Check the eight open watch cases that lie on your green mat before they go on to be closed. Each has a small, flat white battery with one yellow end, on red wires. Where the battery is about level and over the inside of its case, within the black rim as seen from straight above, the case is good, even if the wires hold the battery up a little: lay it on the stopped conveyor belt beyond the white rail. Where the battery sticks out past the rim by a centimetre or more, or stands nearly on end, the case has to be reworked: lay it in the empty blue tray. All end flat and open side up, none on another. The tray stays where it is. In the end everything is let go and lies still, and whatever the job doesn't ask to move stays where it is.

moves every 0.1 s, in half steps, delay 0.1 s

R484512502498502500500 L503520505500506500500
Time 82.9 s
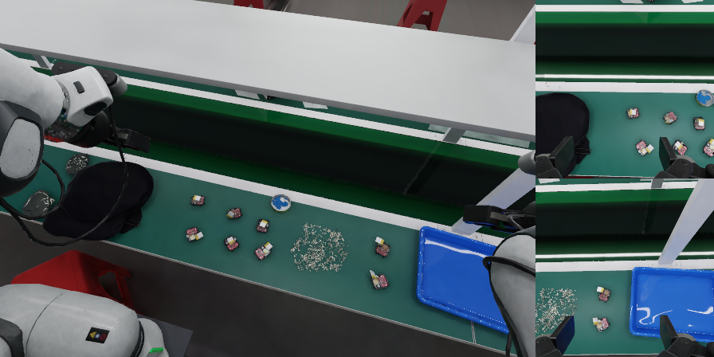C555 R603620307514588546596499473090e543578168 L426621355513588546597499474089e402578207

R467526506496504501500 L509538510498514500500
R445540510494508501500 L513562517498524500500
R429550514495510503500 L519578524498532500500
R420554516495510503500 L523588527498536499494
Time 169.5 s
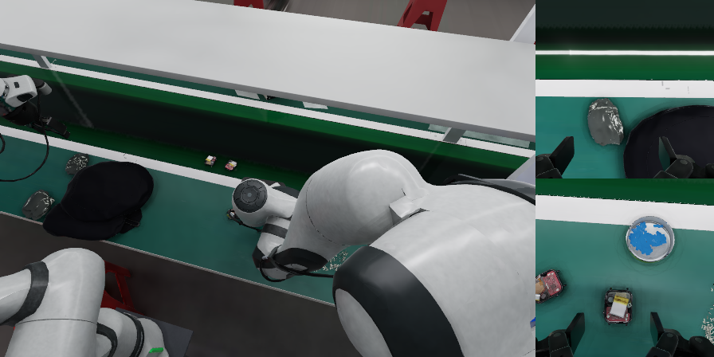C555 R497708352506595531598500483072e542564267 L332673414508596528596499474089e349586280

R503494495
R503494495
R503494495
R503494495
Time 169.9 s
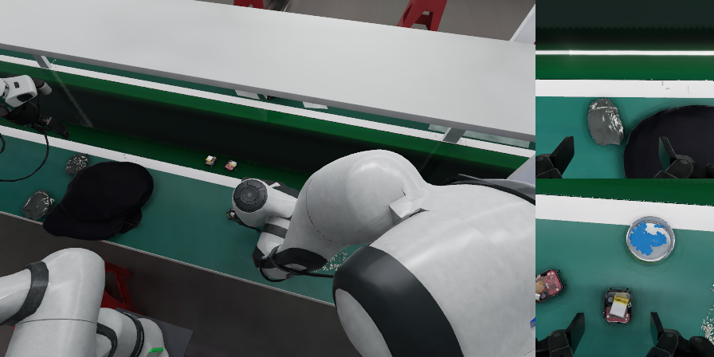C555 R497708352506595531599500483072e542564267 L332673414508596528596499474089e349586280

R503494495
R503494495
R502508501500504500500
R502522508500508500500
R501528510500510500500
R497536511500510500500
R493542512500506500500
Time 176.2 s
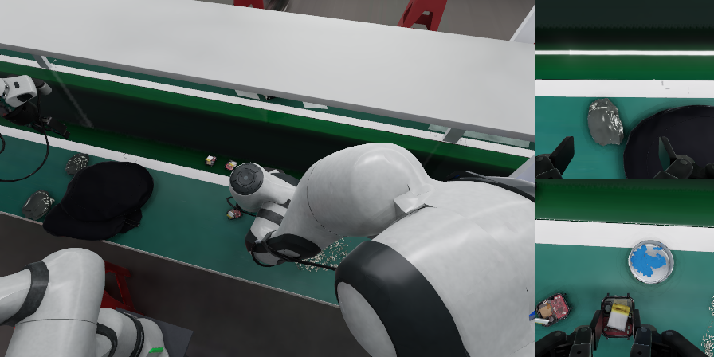C555 R498701362508594532598499480036e543564269 L332673414508596528596499474089e349586280

R485500586
R480514592
R475526595499500502490
R473534598500498502490
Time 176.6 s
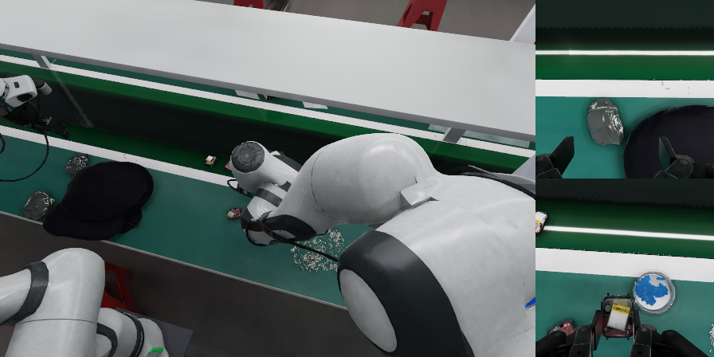C555 R497697375508594534598498482036e543567273 L332673414508596528596499474089e349586280

R472538600
R472542600
R472546600499498502490
R472548600
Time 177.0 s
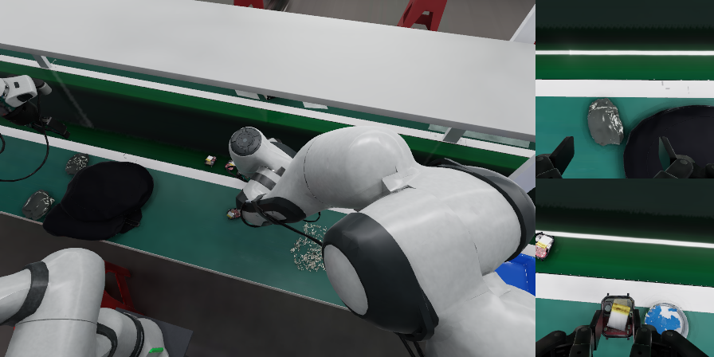C555 R496699386508593535599498483036e541573280 L332673414508596528596499474089e349586280

R471556596
R470562594499498504490
R473554571
R475558564
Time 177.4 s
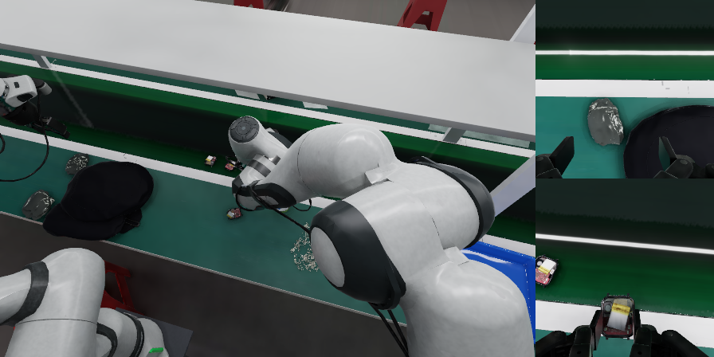C555 R494703399507593535599498484036e540581287 L332673414508596528596499474089e349586280

R479556555
R480554552
R482546542
R482546536
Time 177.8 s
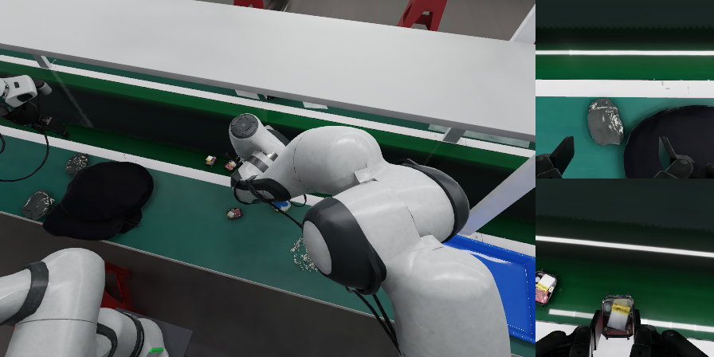C555 R493707405507593536599498485036e539588292 L332673414508596528596499474089e349586280

R485546531
R486546526
R488546524
R487542522
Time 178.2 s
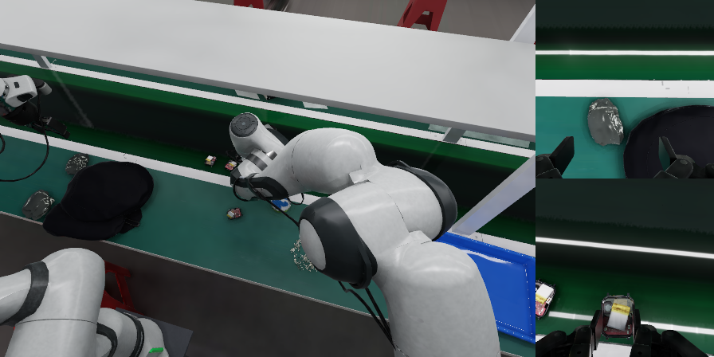C555 R493710408507593536599498485036e539592294 L332673414508596528596499474089e349586280

R488542519
R488542518
R487542516
R488540511
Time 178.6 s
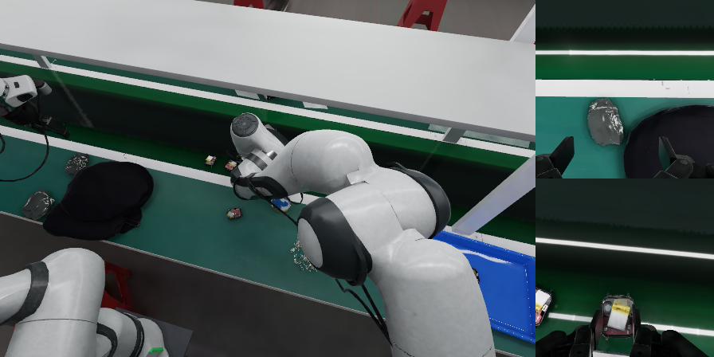C555 R493712410507593536599498485036e538594295 L332673414508596528596499474089e349586280

R488534509
R487532507
R487528505
R487528505
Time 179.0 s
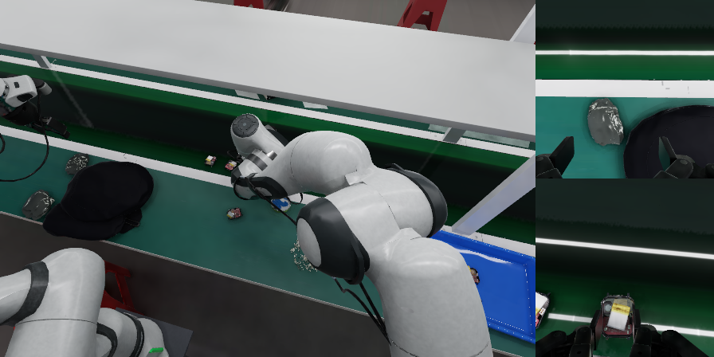C555 R493712411507593536599499484036e538596296 L332673414508596528596499474089e349586280

R488528503
R489526505
R493520504
R495510503
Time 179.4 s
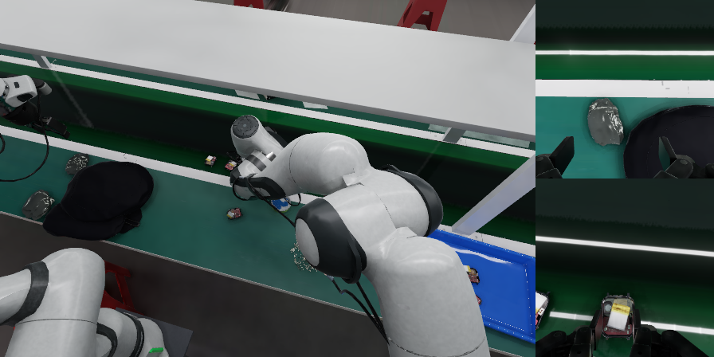C555 R492716411506594534599500484036e538598297 L332673414508596528596499474089e349586280

R497500503
R498494500
R500492500
R500494498
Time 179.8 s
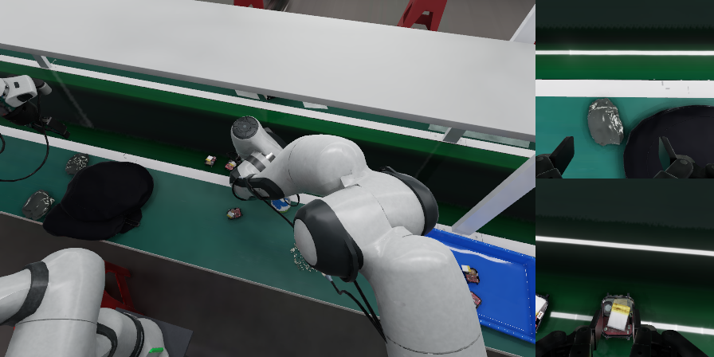C555 R492716412506594535599500484036e538599297 L332673414508596528596499474089e349586280

R501496496
R501498496
R501498496
R501498496
R501498496
R501498496
R501498496501500498520
R503498495501500498520
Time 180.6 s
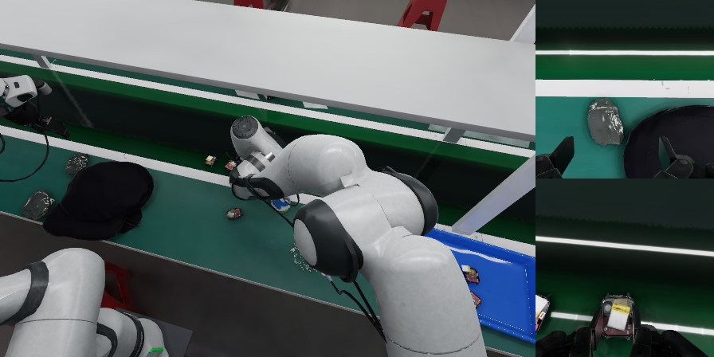C555 R491716412505594535599500485039e537599297 L332673414508596528596499474089e349586280

R503498497501500498520
R505498497501500498513
R508498498
R505498497
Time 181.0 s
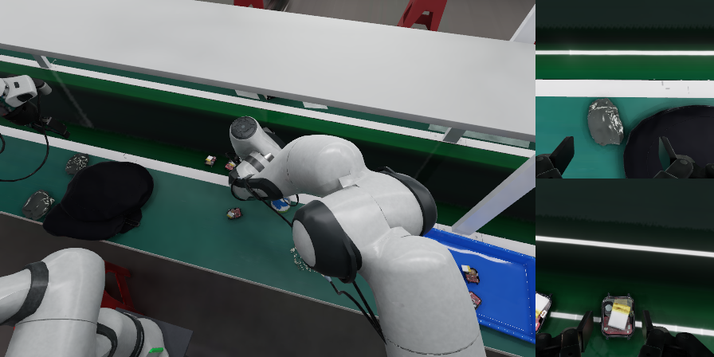C555 R491716412506594535599499485056e537599297 L332673414508596528596499474089e349586280

R503498497
hold
hold
hold
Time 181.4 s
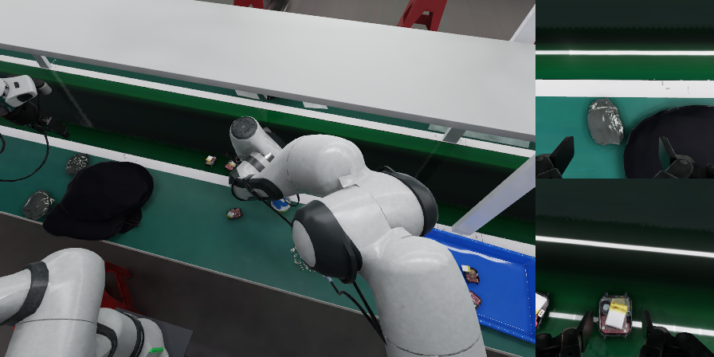C555 R492716411506594535599499485056e537599297 L332673414508596528596499474089e349586280

hold
R496492483
R491482463
R485470440
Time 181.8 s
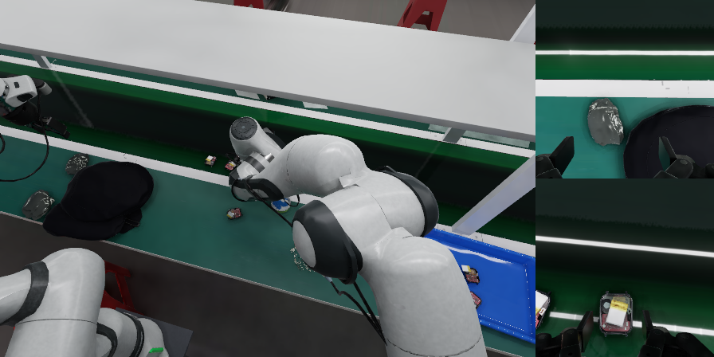C555 R491716410506594535599500485056e537596296 L332673414508596528596499474089e349586280

R482462422
R484458413498506499500
R485458409496512499500
R489464418492526500507
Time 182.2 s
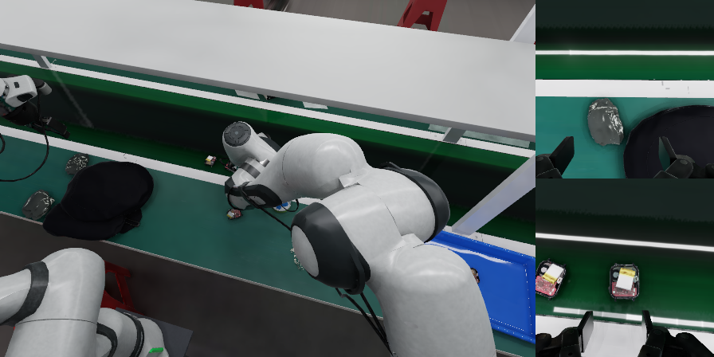C555 R486710397506594534598501480056e535588290 L332673414508596528596499474089e349586280

R494470427488538501507
R496478437484546502510
R492482444483550504505
R489488447481552507509
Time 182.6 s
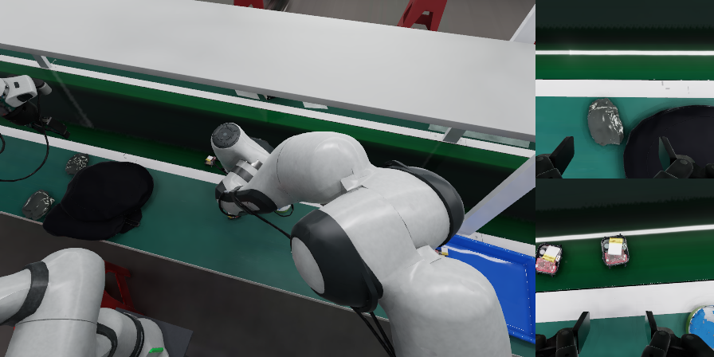C555 R485707388511596527592501462066e534583286 L332673414508596528596499474089e349586280

R487490450481552507505
R483492451482554509507
R482494453482554511500
R478494454483554513500
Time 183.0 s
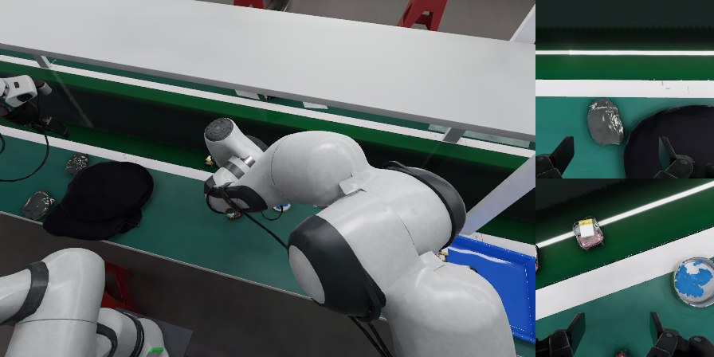C555 R485706381513598517578500438074e533581284 L332673414508596528596499474089e349586280

R476496455483552513500
R475498453485552514500
R474500449486552516500
R474502449486548516500
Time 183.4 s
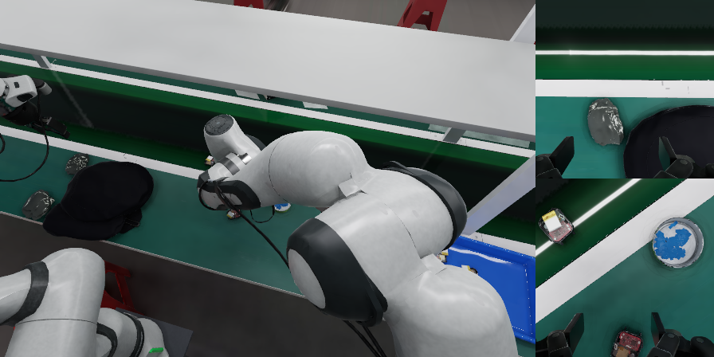C555 R482706375509599508559501419074e533580283 L332673414508596528596499474089e349586280

R478502448487542514500
R480500454489534513500
R481498466492524510500
R480496472494520510500
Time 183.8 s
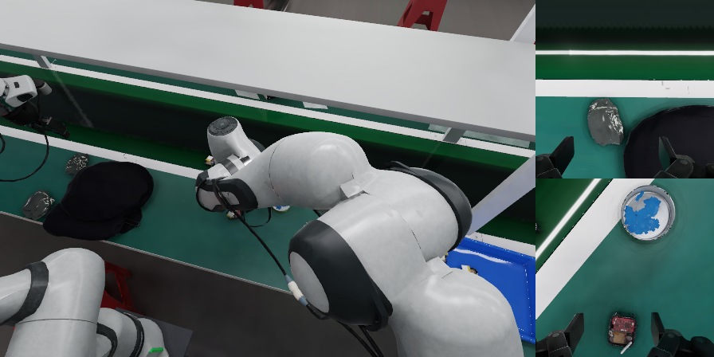C555 R481707369506600503542500409074e533578281 L332673414508596528596499474089e349586280

R479498476494518510500
R478500477494516510500
R476500477497516511500
R476500477497516511500
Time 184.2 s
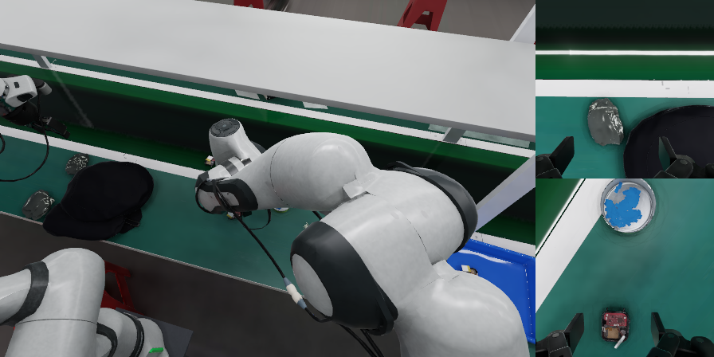C555 R481707366503600501533500406074e534577280 L332673414508596528596499474089e349586280

R479500481496512509500
R480496487498506507500
R480496493498502507500
R480494495498502507500
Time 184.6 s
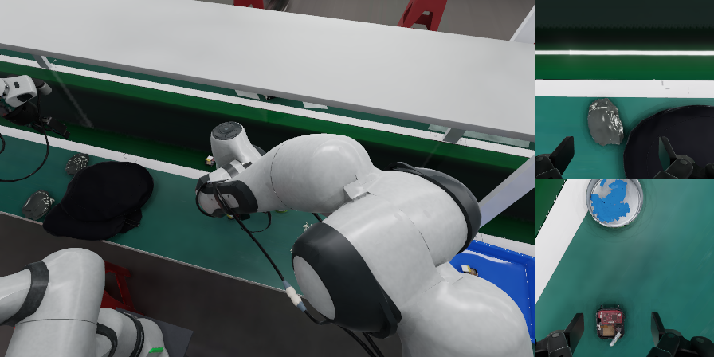C555 R480708364503600500530500405074e534577280 L332673414508596528596499474089e349586280

R480496495498502507500
R481496497498502507500
R485496498
R489496499
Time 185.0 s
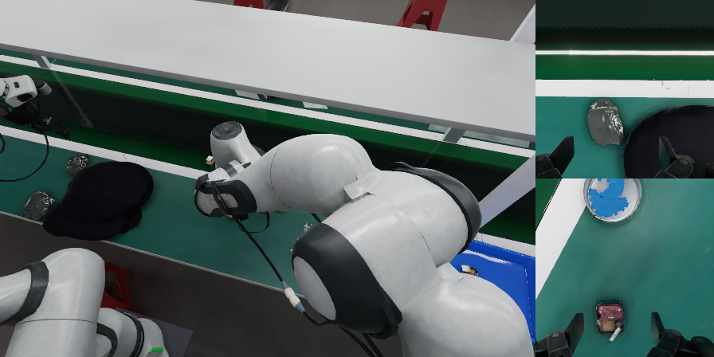C555 R478707363500600500528500404074e534576280 L332673414508596528596499474089e349586280

R496498501
hold
R501500504
R501502504
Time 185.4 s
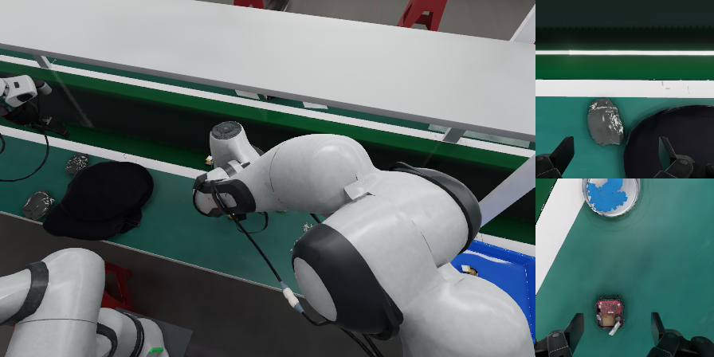C555 R478707363500600499528500404074e534576280 L332673414508596528596499474089e349586280

hold
hold
hold
hold
